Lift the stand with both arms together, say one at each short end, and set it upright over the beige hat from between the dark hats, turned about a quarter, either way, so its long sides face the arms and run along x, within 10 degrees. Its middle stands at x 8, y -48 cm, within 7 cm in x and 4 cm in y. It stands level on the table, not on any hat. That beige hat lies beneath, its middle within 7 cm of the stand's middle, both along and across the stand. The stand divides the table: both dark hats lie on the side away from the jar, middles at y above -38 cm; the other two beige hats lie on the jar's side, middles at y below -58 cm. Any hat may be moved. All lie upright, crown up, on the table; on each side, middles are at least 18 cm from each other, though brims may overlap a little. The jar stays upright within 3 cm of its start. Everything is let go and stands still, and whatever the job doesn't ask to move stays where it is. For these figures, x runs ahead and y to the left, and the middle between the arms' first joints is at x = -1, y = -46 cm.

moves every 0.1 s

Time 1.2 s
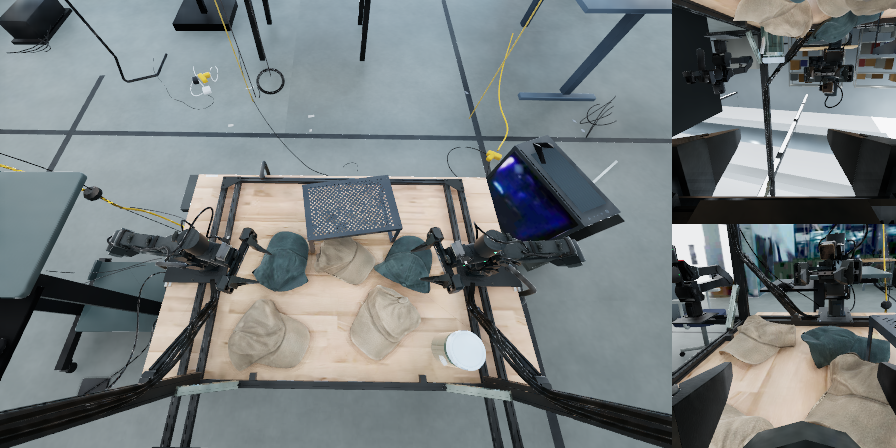C565 R556679302402505482482505598080 L451677299596500472528497596080

R499499500499500496489 L500501494498502503489
R498498499498500493489 L500502488496505507489
R494497498497500486483 L499503476492509514483
R490498497496501479489 L498505467490512520489
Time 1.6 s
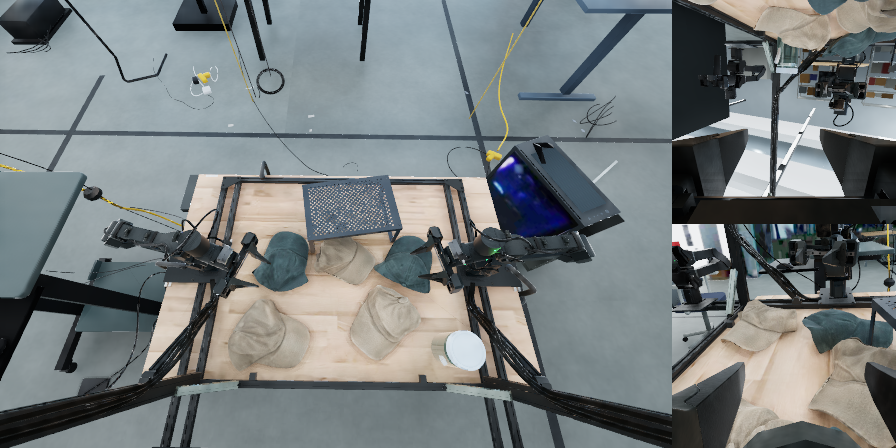C565 R555679302403515482483508598066 L450678295594508466534505594066

R485497497495502476483 L496508458490514523482
R482499496495502475488 L496509457491513525488
R478504496496502474482 L493512454494512526482
R476507494496503474488 L492513453496511526488
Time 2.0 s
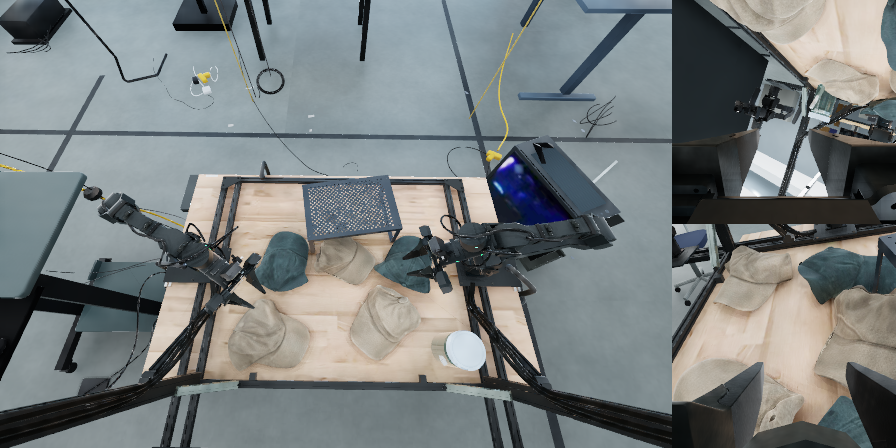C565 R547680301416551483492520598042 L448682275576536446545532584042

R473513493497504474482 L488517451498510525482
R471516493498504475488 L486519451500508525488
R470520493499504475483 L480522449502508524483
R470525491500504475488 L479523451504507522488
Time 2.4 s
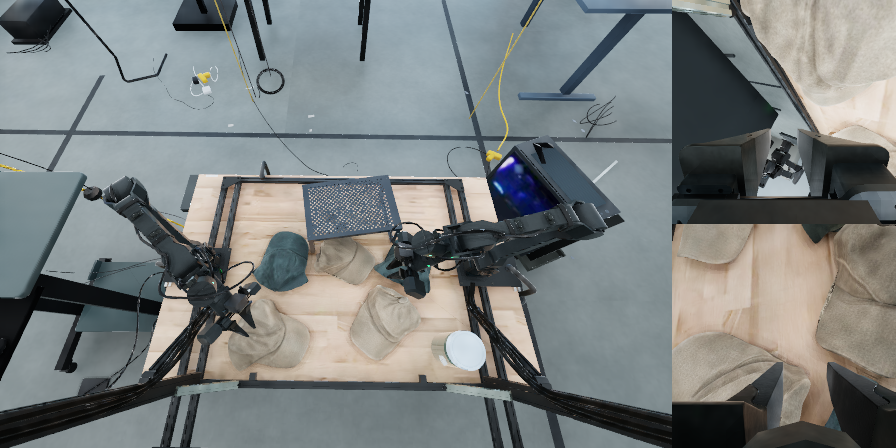C565 R536688298439578486506522597021 L441692255552560439540545580021

R471533490501505475485 L473526453506506520485
R471537491502506475491 L471527456507505519490
R475541491503505476488 L469528460508504516488
R479543491503505478493 L470528465508503514493
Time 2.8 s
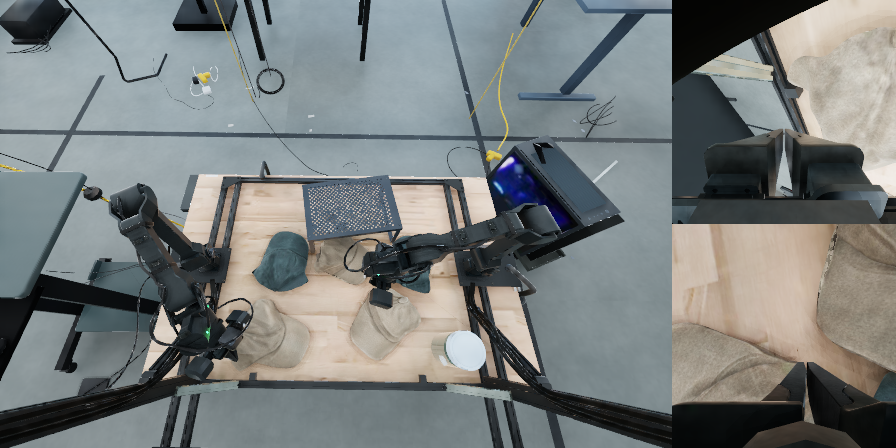C565 R526703294468595493520514597001 L429703239531576444534546582000

R486534493502504484500 L476521475506503510500
R491524496502502489500 L484514484505501506500
R496511498501501495500 L493507493503500502500
R498504499 L497503498
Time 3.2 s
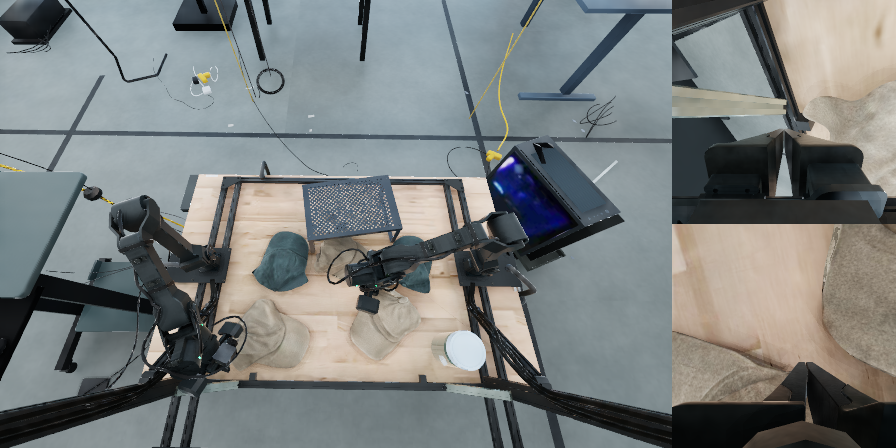C565 R523712293481598496525509596000 L424708233525582448532543584000

hold
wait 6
R500504499 L500506500
R501510499 L501511500
R502516496 L503516502
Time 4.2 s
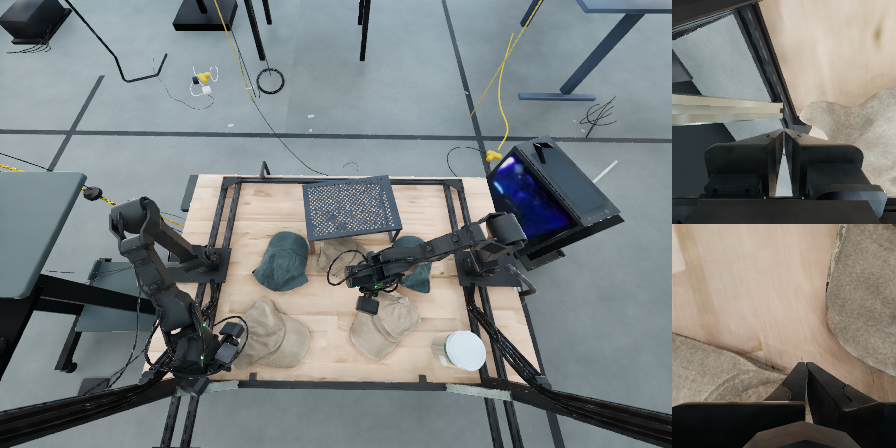C565 R523714292481598496525509597000 L424711234525582449532543584000

R503520494 L507519504
R507515488 L513513506
R510508484 L516508508
R511503481 L519502510
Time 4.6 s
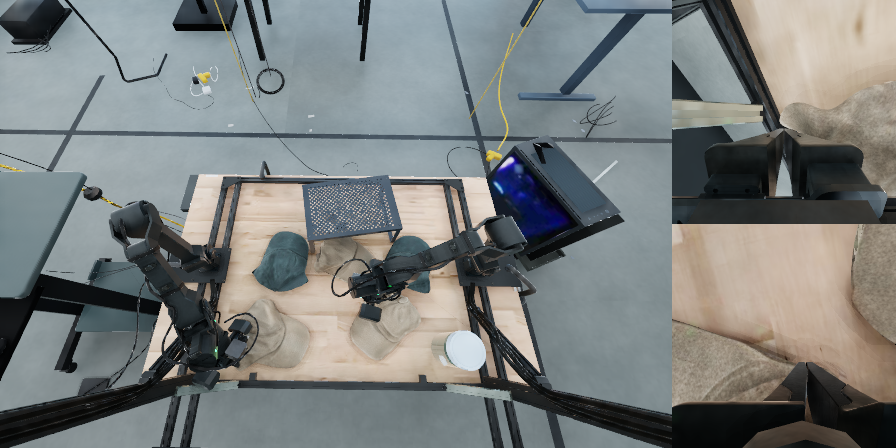C565 R526719287481598496525509597000 L429716237525582449532543584000

R511501481 L520500511
R511500481 L521498511
R512500480 L521499511
R511500481 L519500510
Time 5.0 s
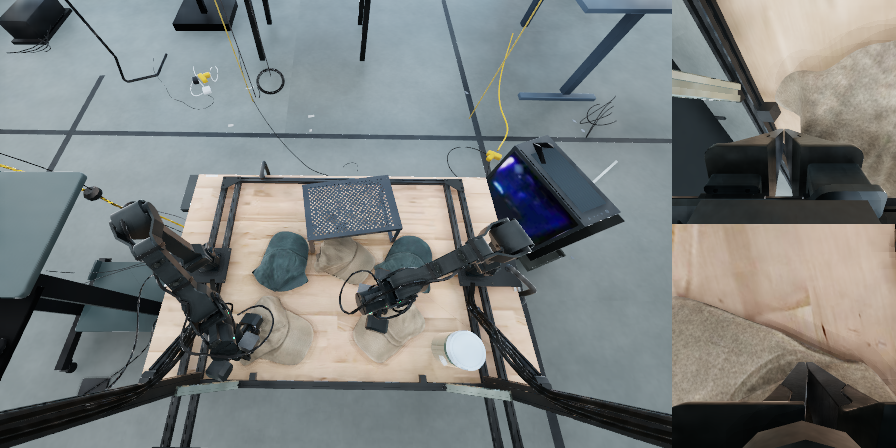C565 R531719280481598496524508597000 L436716241524582448532544584000

R511500482 L518499509
R508499488 L512497506
R505498493 L507495503
R499492502 L498491498
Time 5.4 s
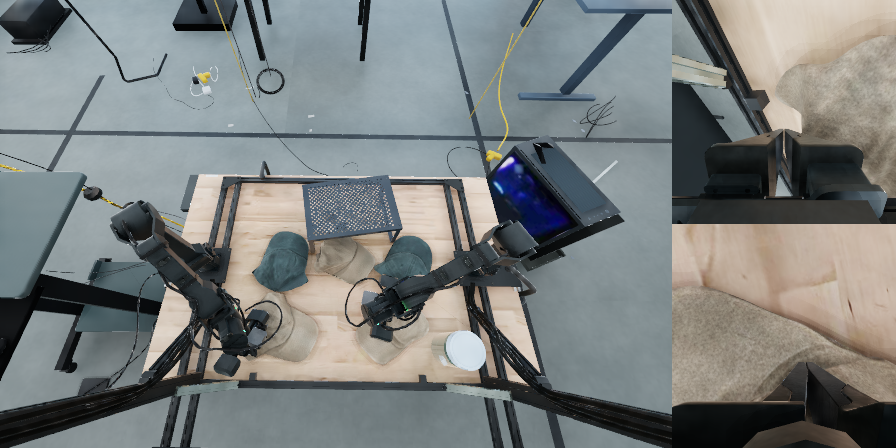C565 R533719275481598496525508597000 L440715243524582448532544584000

R496488508 L493486494
R495488509 L493487494
R496490508 L495491497
R498494503 L498495498
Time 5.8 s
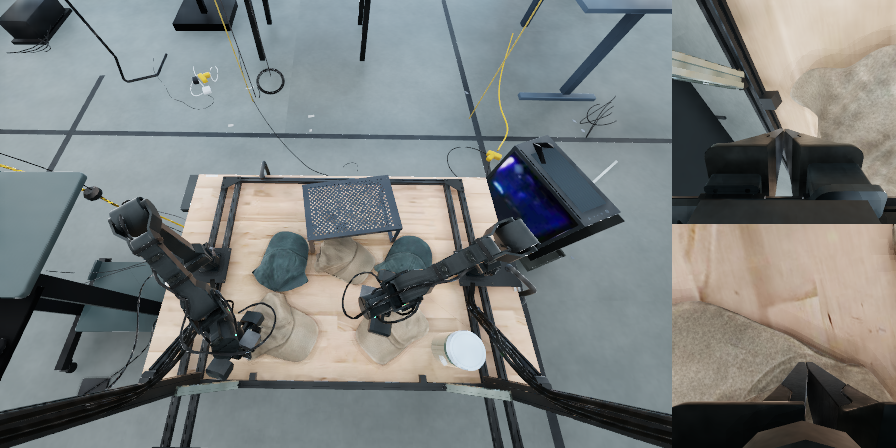C565 R531715279481598497525508596000 L437711241524582448532544584000

R500498501 L501496499
L501498500
L502498500
L502498499
hold
L501498499
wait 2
R499499503501494500514 L496496503502499501516
R499499507503489501509 L492492506503498504516
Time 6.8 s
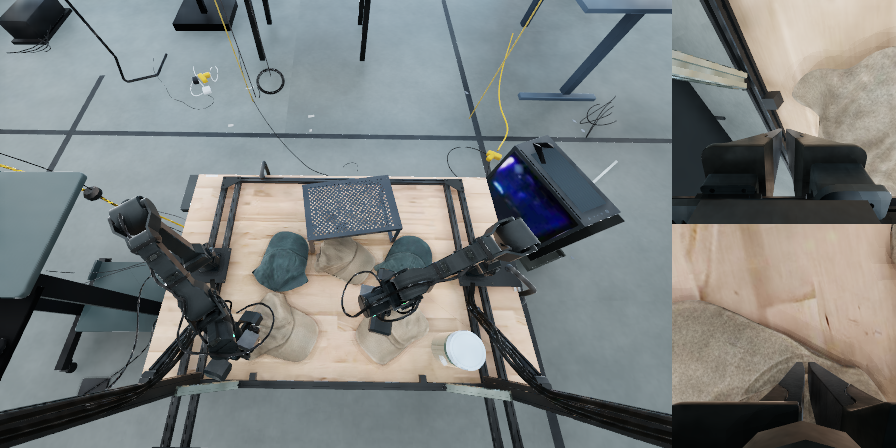C565 R531714279481598497523508597002 L436710242524583449532543584003

R498497516506477501513 L479489516508494508528
R497496521508469502506 L470488524512491511517
R496496525510463502511 L463502534516489512523
R498496526510461502507 L461517540518489512514
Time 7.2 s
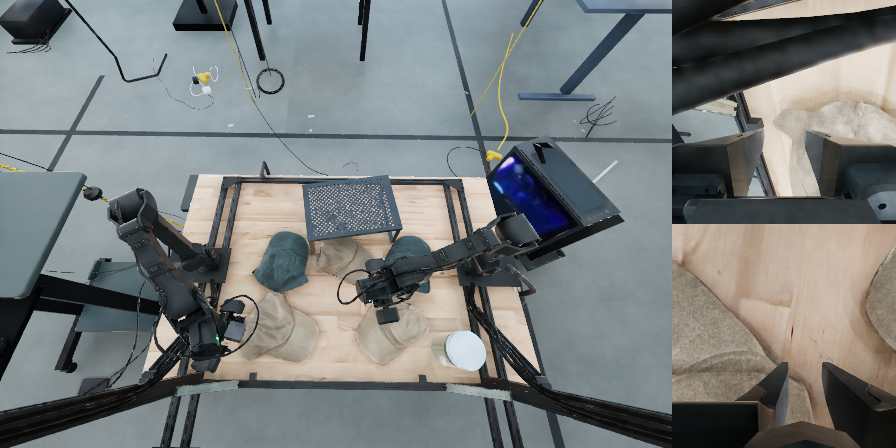C565 R530713288481598498477498597020 L423708253515594468515529594039

R499496522508468501500 L469524535516491508508
R499497517507475501500 L478525527513493505500
R500498509504487501500 L490516515507496502500
R500500500500500500500 L500500500500500500500
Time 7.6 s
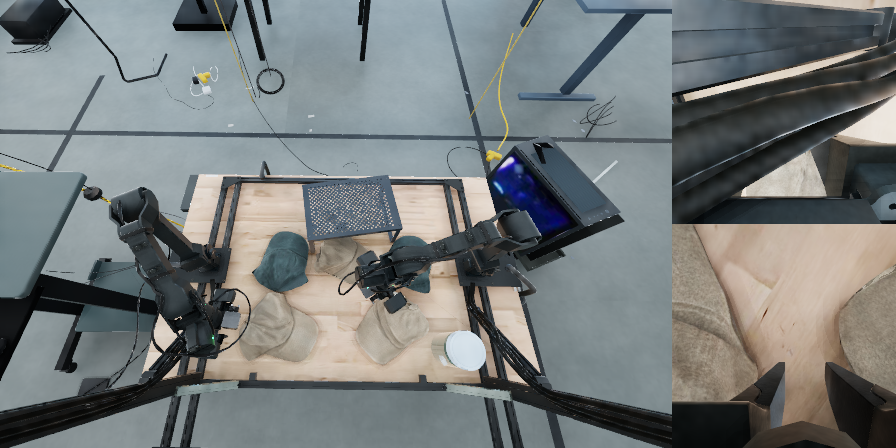C565 R530712294481598498448491585021 L417715262512598484507516599043

R500500500500500500500 L500500500500500500500
hold
hold
hold
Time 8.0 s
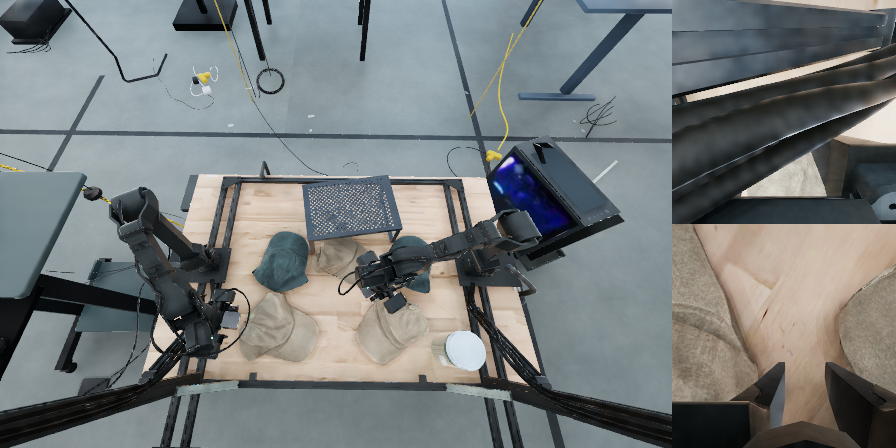C565 R530712294481598498449492586021 L417715262512598483506516599043

hold
R500505501 L502505501502500502500
R501510502500499500500 L504509501504500505500
R503515503 L509513501505500508500
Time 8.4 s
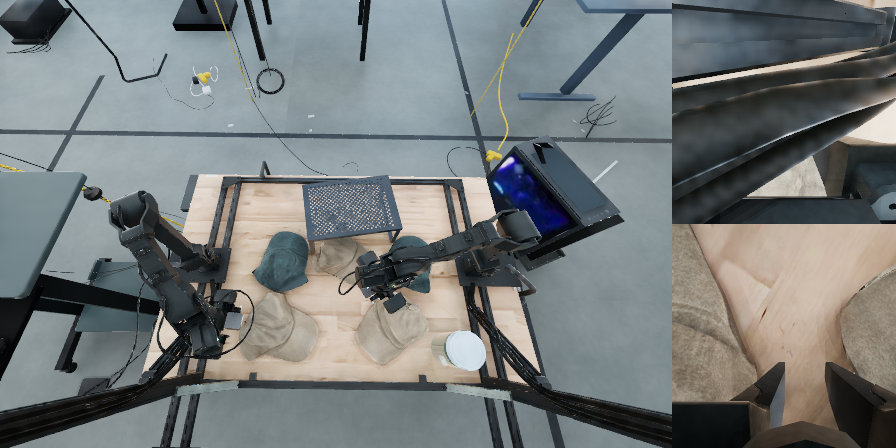C565 R530714294480598498449491585021 L417718262507599487505513599043

R506520504 L514515501505500509500
R512515507 L519511501504500506500
R515508510 L521505500502500503500
R518503511 L523500499
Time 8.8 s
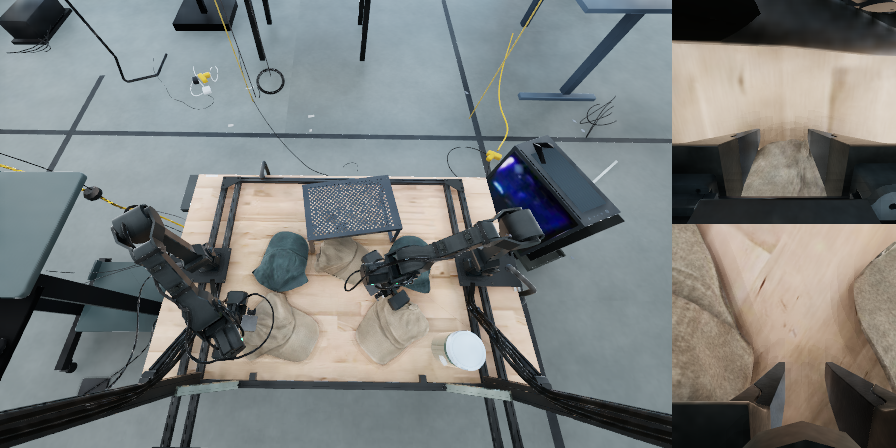C565 R535719297481598498449491585021 L424721263499600492504508600043

R519501512 L524499498
R519501512 L524499499
R518501512 L524499499
R519501512 L520500499
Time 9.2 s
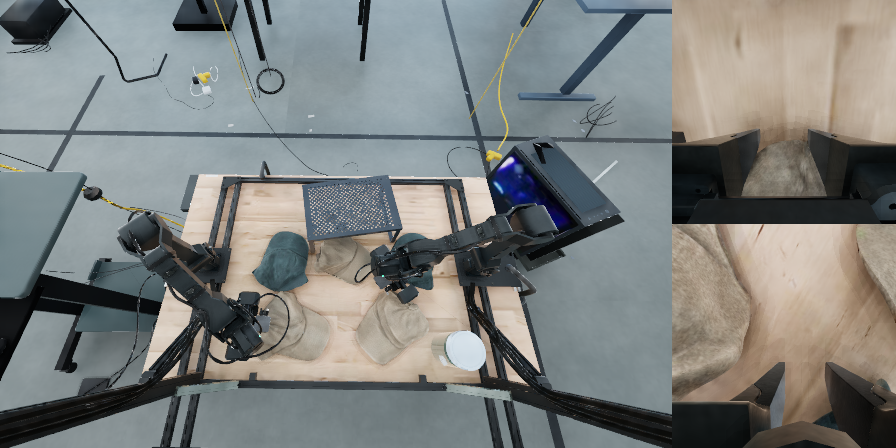C565 R543719302480598498449492585021 L433721262498600491504509600043

R519500512 L517499499
R519500512 L508496500
R520501512 L500492499
R517501510 L493489500
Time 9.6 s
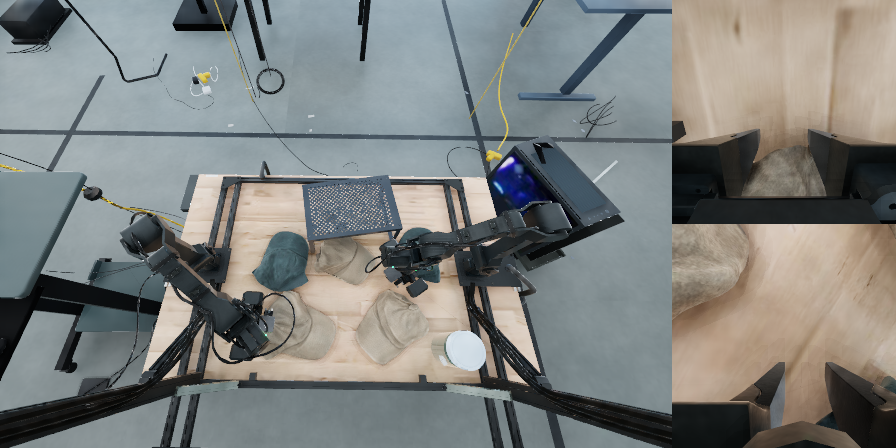C565 R549719306480598498449492585021 L435720262498600492504508600043

R515501508 L490486500
R507497503 L493490500
R500494500 L496495500
R493488496 L500498500
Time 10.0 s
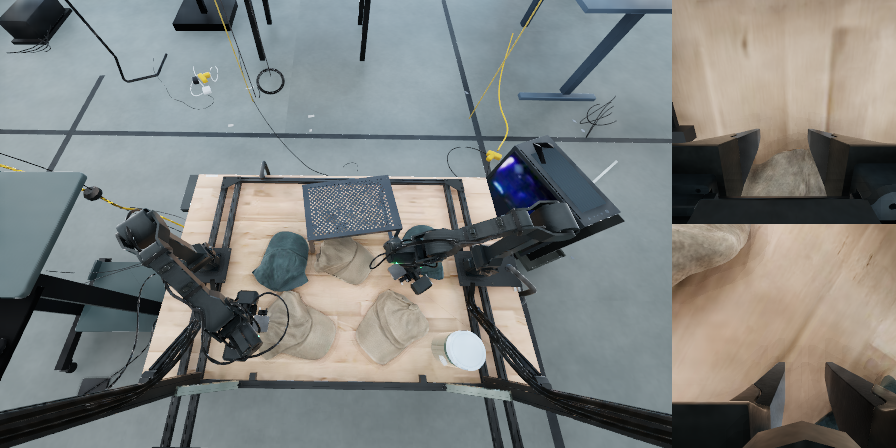C565 R552717308480598497448492585021 L432717262498600491504509600043

R490486494
R493490496
R497496498
hold
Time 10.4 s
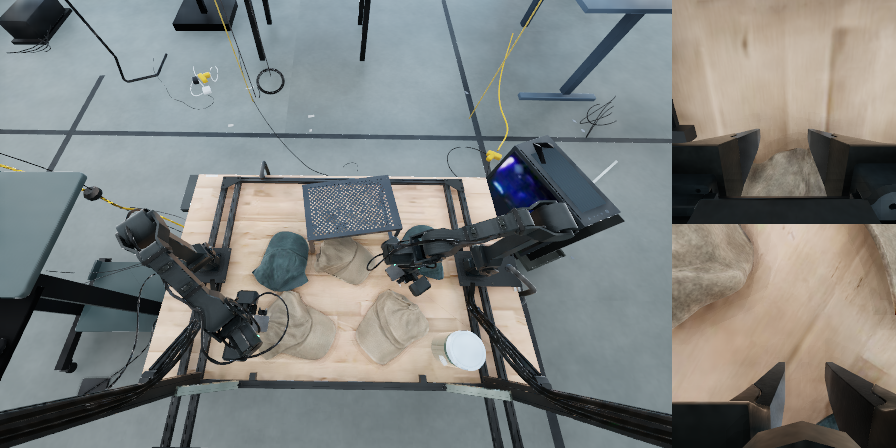C565 R550714306480598497448492585021 L432717262498600491504509600043

hold
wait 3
R501496499501501499508 L501497501498506497505
R503493498501502497508 L503495503496512495505
R511490495503506494512 L505490505494524490508
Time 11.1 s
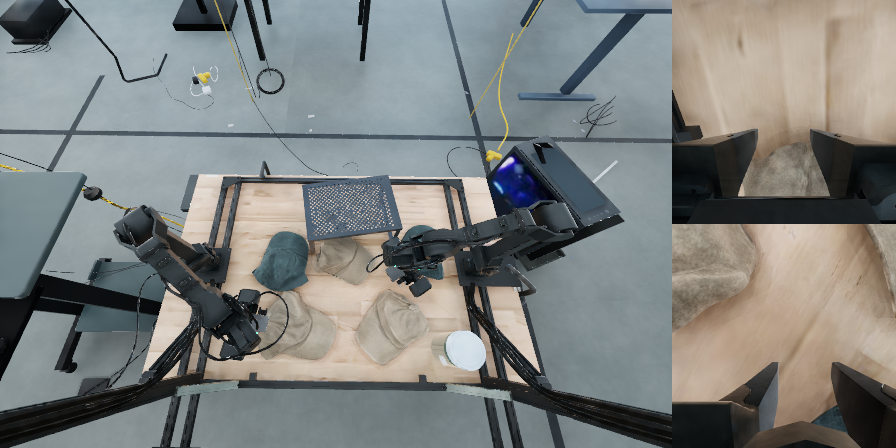C565 R550712306482598498449492586028 L433715262501599489512511599048

R517488492504509491508 L508487506492532486506
R522490491507513489512 L509485507492537482508
R524492492509515489509 L509486508494538479505
R526494493512515490512 L509488509496538476507
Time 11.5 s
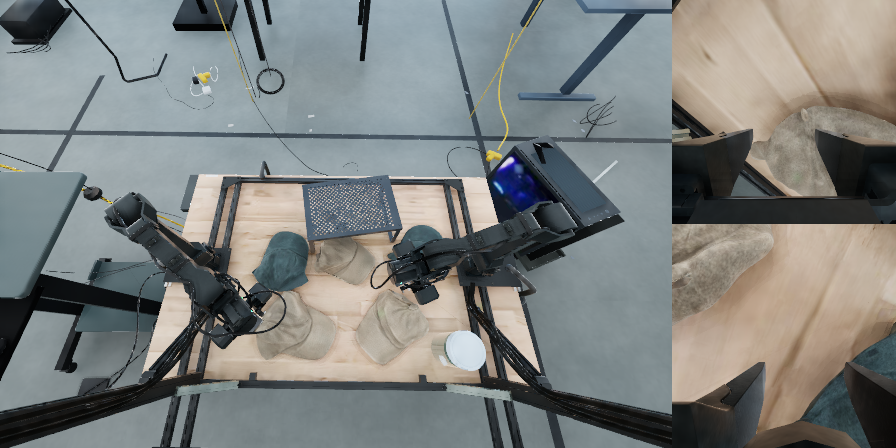C565 R559708302498599512464488593045 L437709266516595473564511576058

R525495495513514491508 L508491509498537475505
R524495496515513493512 L508494509500536473508
R523495498516513495508 L508497508502535472506
R521494500518511498512 L507501509505533470508
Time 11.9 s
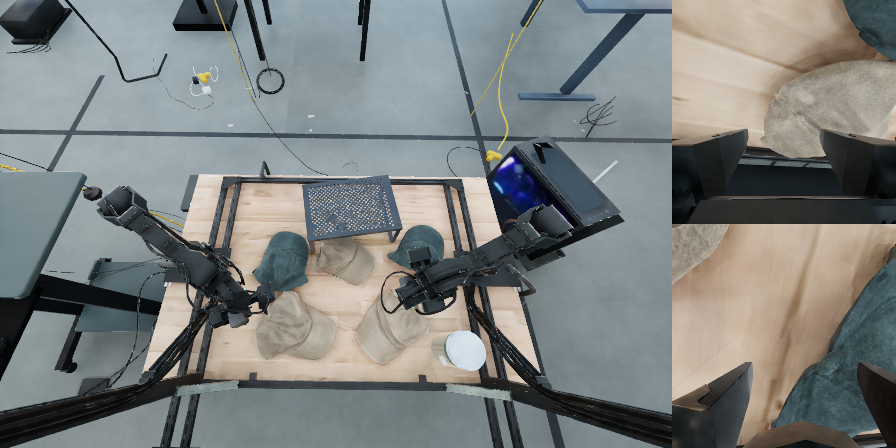C565 R568705301509594532479470593059 L440707269532586460592482535067

R519494501518510499508 L507503509506532469505
R516494501519509502512 L507508509508531468508
R514495502519508504508 L507510509510529467505
R511497502520506507512 L507512510512527466508
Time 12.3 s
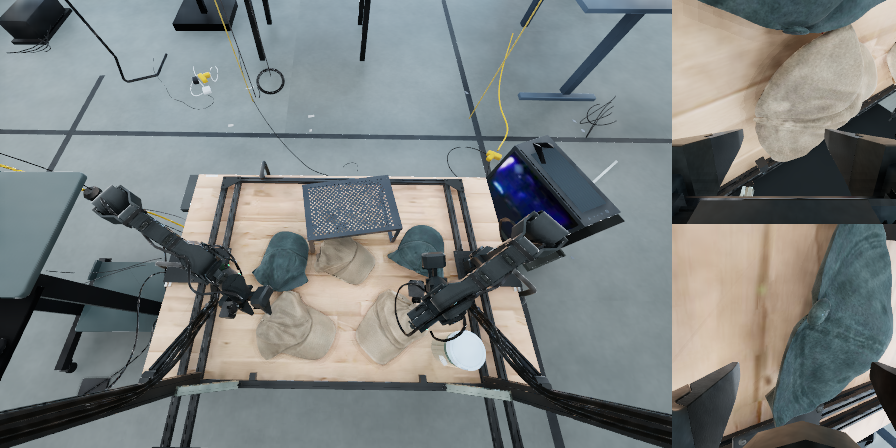C565 R574703301511583555491445583073 L443711272548573451581442492076

R509499501519505509509 L506513510514525466505
R507504500516502509505 L504513509513521470500
R505507500512501508500 L502511507512516475500
R502507501507501504500 L501507505507509486500
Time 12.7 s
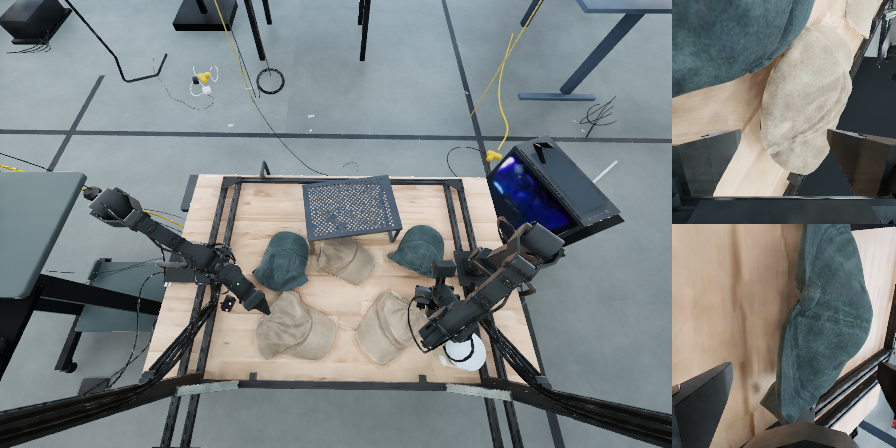C565 R577705301503571571501429571079 L445715275559561447547421462079

R500504500503501502500 L500503502503505493500
hold
hold
hold
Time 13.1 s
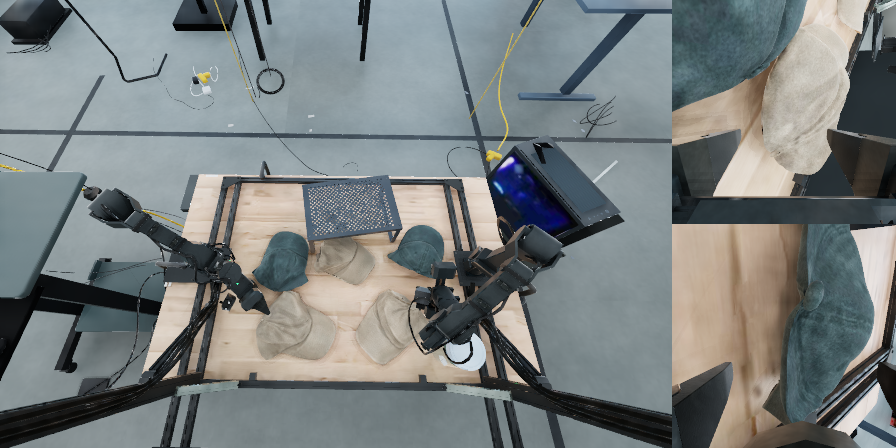C565 R577705301503570572502428570079 L445715276560559446543419460079

hold
R501501503 L502502498
R501503506 L504502495501499501500
R501505512 L509503491
